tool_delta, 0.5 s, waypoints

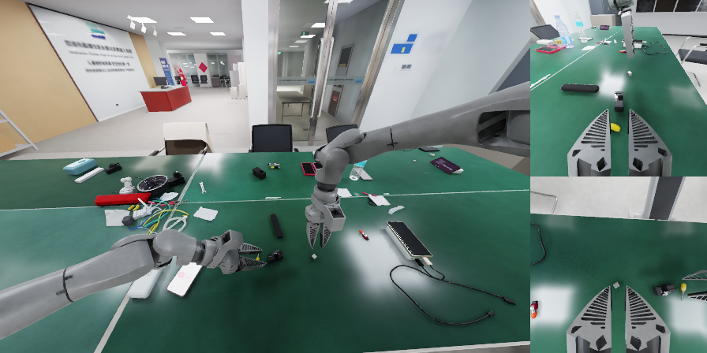R 192 541 314, 1 98 -21, -100 -1 -9, 31. L -23 598 292, 72 65 24, 31 1 -95, 42. Base. Camera 647, 0 58 81, 100 1 0

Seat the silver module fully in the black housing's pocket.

R489495541514499442501 L498502535500501497501 B500500500
